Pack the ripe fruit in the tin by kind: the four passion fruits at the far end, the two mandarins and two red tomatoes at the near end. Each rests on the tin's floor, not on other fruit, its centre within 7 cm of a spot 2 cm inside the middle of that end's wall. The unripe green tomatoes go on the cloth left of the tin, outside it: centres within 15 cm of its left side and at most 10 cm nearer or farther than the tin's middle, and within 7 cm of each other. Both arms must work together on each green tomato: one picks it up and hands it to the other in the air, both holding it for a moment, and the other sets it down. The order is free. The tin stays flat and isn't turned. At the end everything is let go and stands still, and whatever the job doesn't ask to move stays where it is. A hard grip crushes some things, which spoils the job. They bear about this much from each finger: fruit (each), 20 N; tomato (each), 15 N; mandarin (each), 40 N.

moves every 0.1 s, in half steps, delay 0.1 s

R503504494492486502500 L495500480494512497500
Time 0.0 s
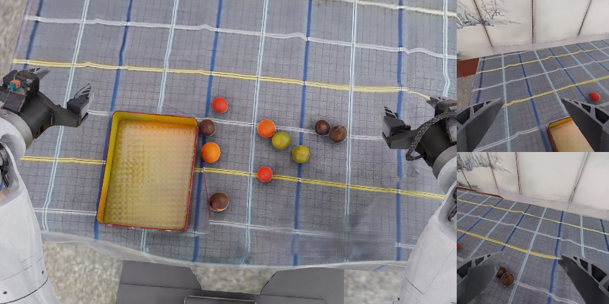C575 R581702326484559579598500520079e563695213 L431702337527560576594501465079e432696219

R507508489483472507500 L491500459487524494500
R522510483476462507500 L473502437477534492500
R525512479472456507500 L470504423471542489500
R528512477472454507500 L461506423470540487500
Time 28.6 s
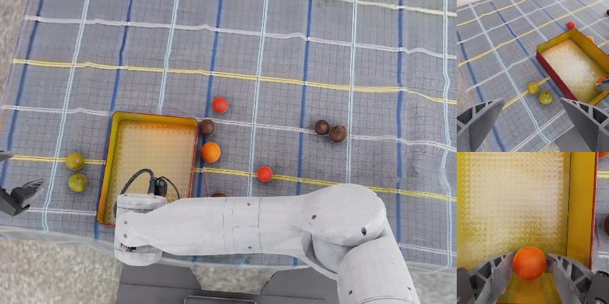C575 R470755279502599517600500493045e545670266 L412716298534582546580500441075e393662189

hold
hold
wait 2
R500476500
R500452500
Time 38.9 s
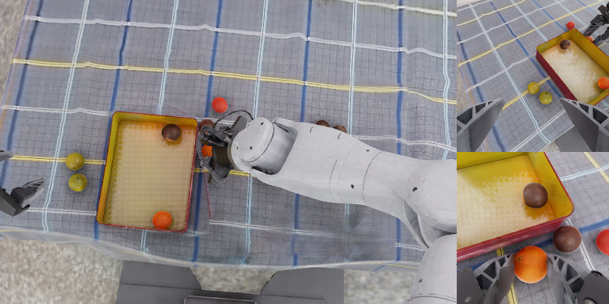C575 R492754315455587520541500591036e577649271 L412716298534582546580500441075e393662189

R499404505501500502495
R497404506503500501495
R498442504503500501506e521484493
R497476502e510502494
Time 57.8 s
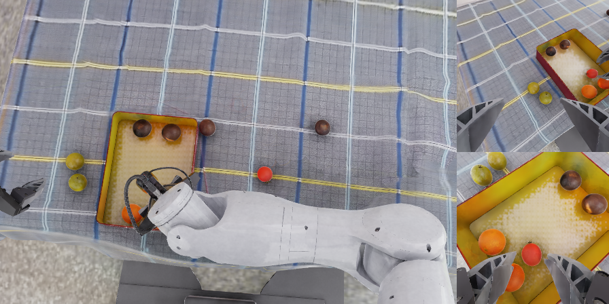C575 R473741291471591529571500570049e569672259 L412716298534582546580500441075e393662189

R613472553505506504500
R634498553504508502500
R634500553505508501500
R634502550504510502500
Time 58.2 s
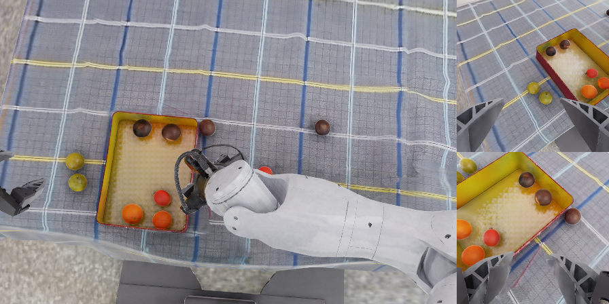C575 R496738301469589533574500567050e587663255 L412716298534582546580500441075e393662189

R634502550503510501500
R635502552504510500500
R635502552504510500500
R638504553503510501500
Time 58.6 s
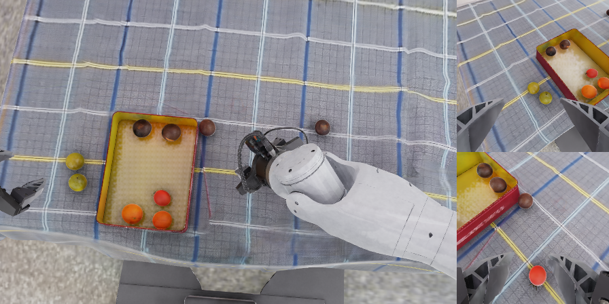C575 R522739311470588537578500563050e601654247 L412716298534582546580500441075e393662189

R638504553503510501500
R638504553504510500500
R634504550503508501500
R609504542502506499500
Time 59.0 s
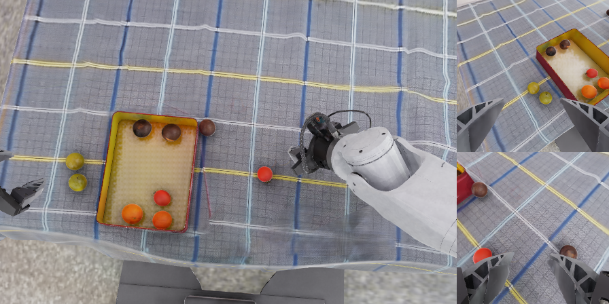C575 R544740319470587539580501560050e608648241 L412716298534582546580500441075e393662189

R586500534e507498484
R541498516e503506489
R517500506
hold
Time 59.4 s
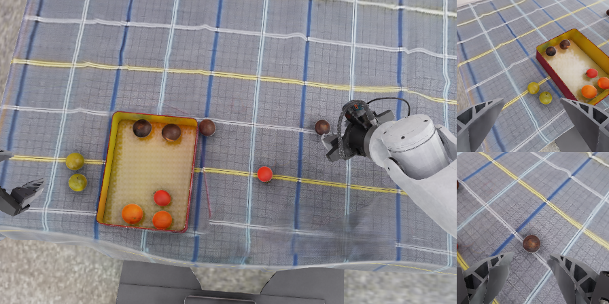C575 R558740325471587541581500558050e610647238 L412716298534582546580500441075e393662189

hold
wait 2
R491524512
R483548523
R477562525
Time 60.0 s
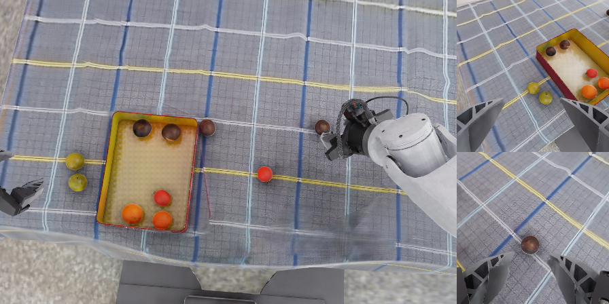C575 R557745327471586541582500558050e607649241 L412716298534582546580500441075e393662189

R479564524
R485548518498500501495
R490532510500500500495
R497516506500500500492
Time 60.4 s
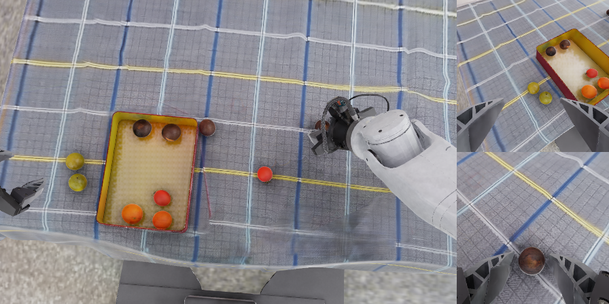C575 R553754331471587541581500558048e602654246 L412716298534582546580500441075e393662189

R497506499500500500492
R500500500500500500492
R500500500500500500492
R499500498500500500492
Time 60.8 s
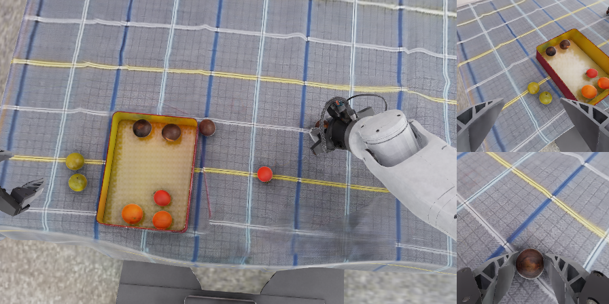C575 R553755331471587541582500558036e601655247 L412716298534582546580500441075e393662189

R500500500500500500492
R500464500500500500495
R500428500500500500495
R499404507503500501506e527474475
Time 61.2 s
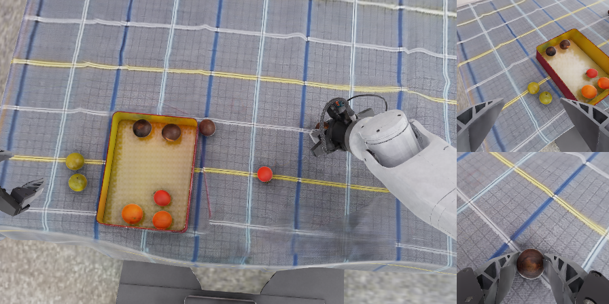C575 R553752330471587539582501558035e602654246 L412716298534582546580500441075e393662189

R498404508e524478477
R498442504
R499480503
R499496503
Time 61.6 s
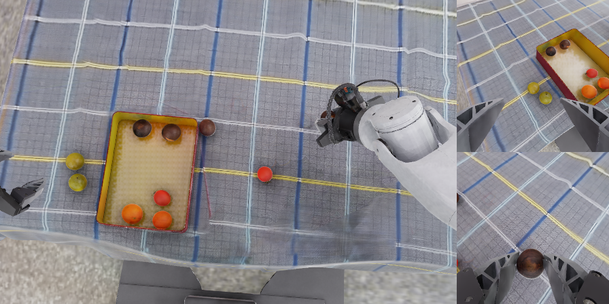C575 R553738331471587540582500558035e606650242 L412716298534582546580500441075e393662189

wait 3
R473496497
R446498494
R398498487
R374500480
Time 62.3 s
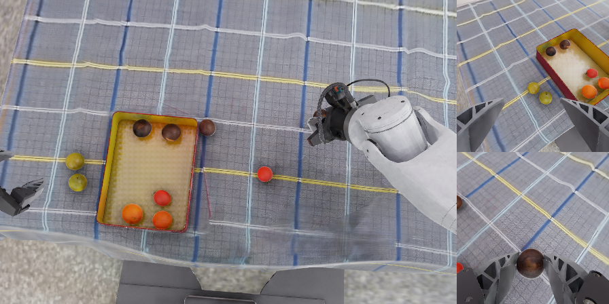C575 R547737331472587541582499557035e604652244 L412716298534582546580500441075e393662189

R355498476
R355498476
R353498476
R354500477
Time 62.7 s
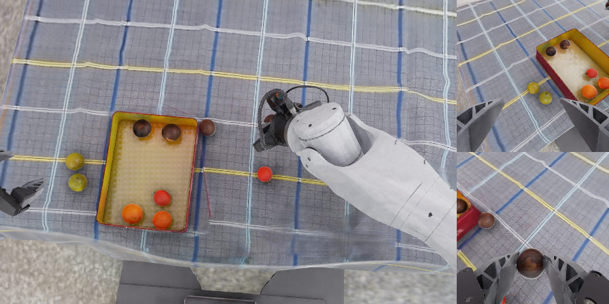C575 R517737327473587541582499557035e592661252 L412716298534582546580500441075e393662189

R354500477
R356500478
R359500479
R358500477
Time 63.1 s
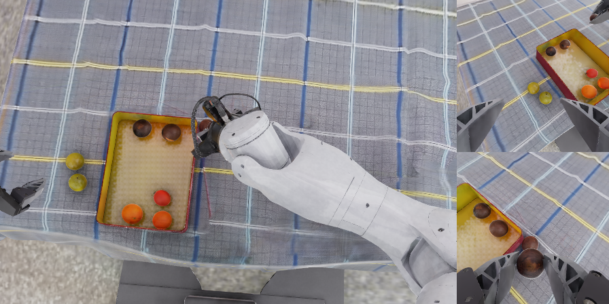C575 R492736324472587541582499558035e577669258 L412716298534582546580500441075e393662189

R361502478
R358504477
R381538480
R401570483e401504504
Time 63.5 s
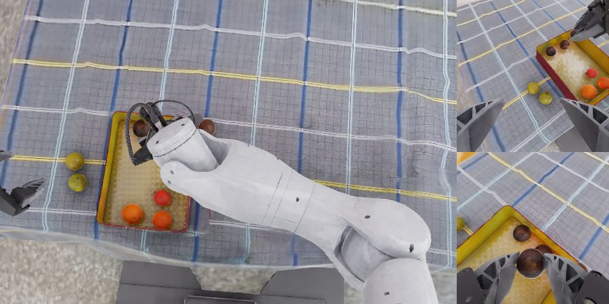C575 R465736320471586541582500558035e556674262 L412716298534582546580500441075e393662189

R449584487e435502498
R484572493
R504554500
R503540498
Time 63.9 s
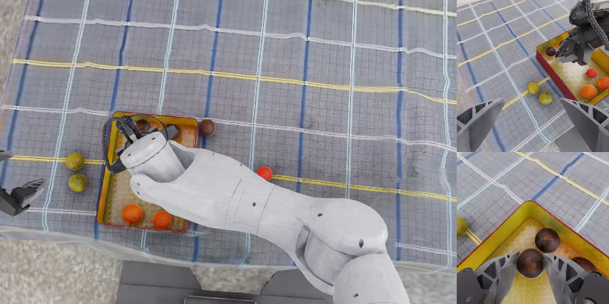C575 R455750319471586541581500558035e544675262 L412716298534582546580500441075e393662189

R499520498499500498514
R501512497499500498510
R499506498500500500505
R501506497
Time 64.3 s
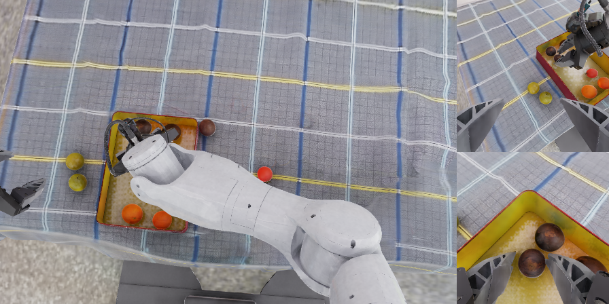C575 R455754319471587541581500558045e542675261 L412716298534582546580500441075e393662189

R501504497
R501504497
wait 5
R501470502
R503440501
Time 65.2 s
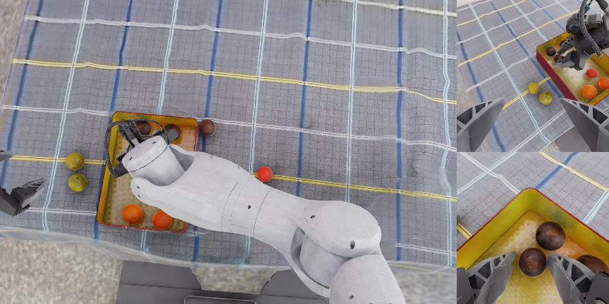C575 R456753318472587540582499558045e544676261 L412716298534582546580500441075e393662189

R527412494
R555400487
R599438476
R624478467
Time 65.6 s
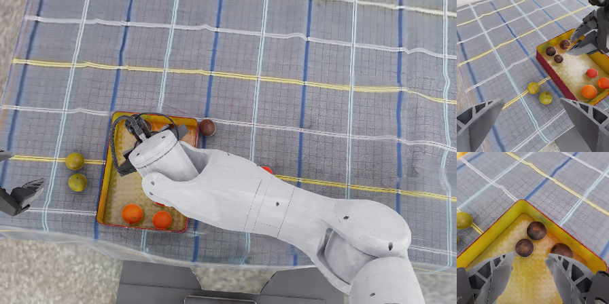C575 R466737316471586541581500558045e558675259 L412716298534582546580500441075e393662189

R645508459
R641506457
R641506457
R642508458
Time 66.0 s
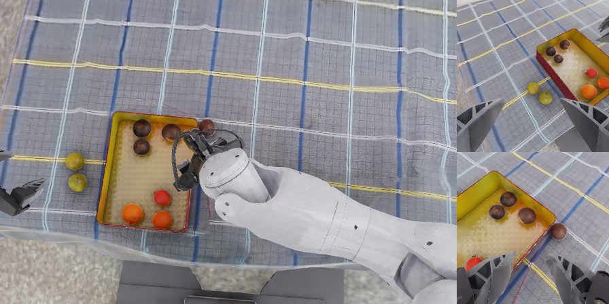C575 R491738309471586541582500558045e581672252 L412716298534582546580500441075e393662189

R641508457
R641508457
R615508464
R588506473
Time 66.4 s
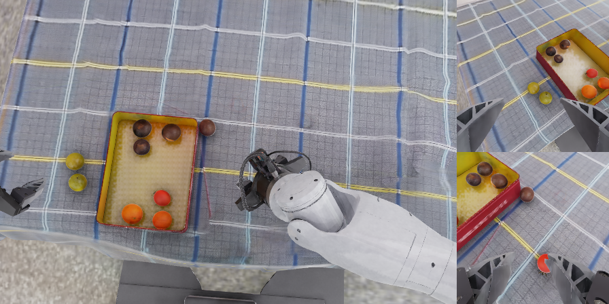C575 R519740301471586541581500558045e602662238 L412716298534582546580500441075e393662189

R541500483
R514500492
R496498498
R497498499
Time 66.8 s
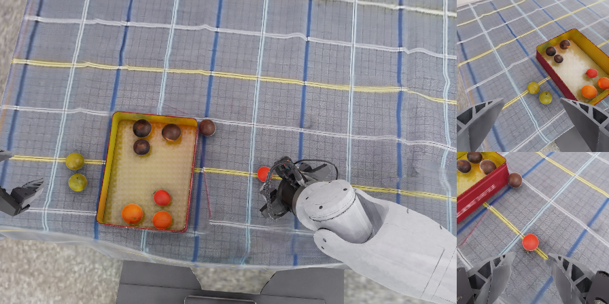C575 R527741298471587541582500558045e606658234 L412716298534582546580500441075e393662189

R497498499
R497498499
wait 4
R490524510500500500506
R481548523500500500506
R480564525
R483564526
R489550520499502498495
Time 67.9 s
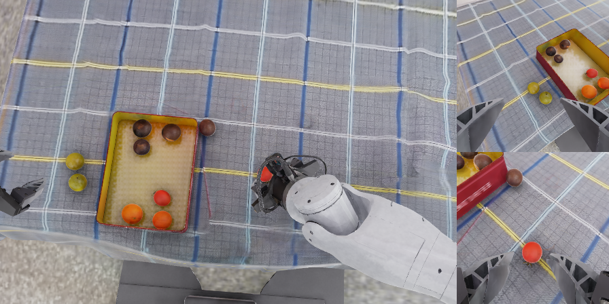C575 R523749303471586541581500558050e603662237 L412716298534582546580500441075e393662189

R492534514499502498495
R497518506500500500492
R501508502500500500492
R504504500499502498492
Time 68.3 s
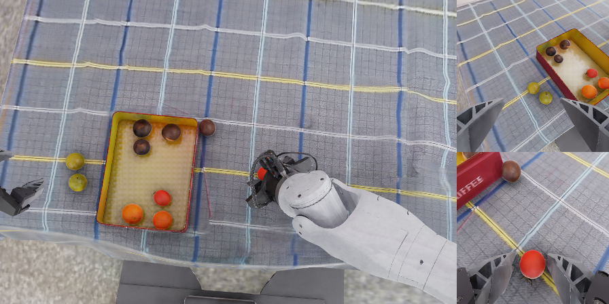C575 R521754305471586541581500558041e599665239 L412716298534582546580500441075e393662189

R504504500499502498492
R502502499498500501492
R502502499500500500492
R504502502500500500492
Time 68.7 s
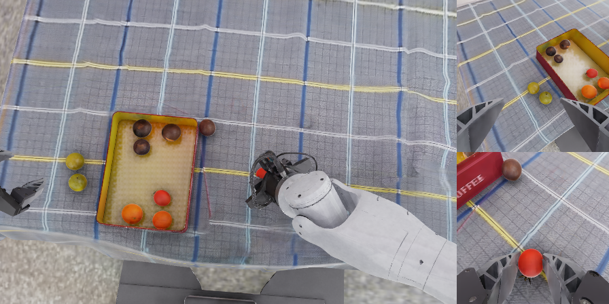C575 R521755304471587541581500558031e599665239 L412716298534582546580500441075e393662189

R503502501500500500492
R503466501500500500492e507496489
R501428502500500500492
R495406503501500502495
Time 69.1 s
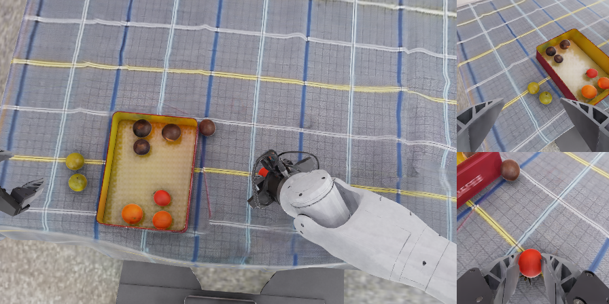C575 R522751304472587540582500558026e600664239 L412716298534582546580500441075e393662189

R495408503501500502495
R497440506504500502506
R497476506
R497496499
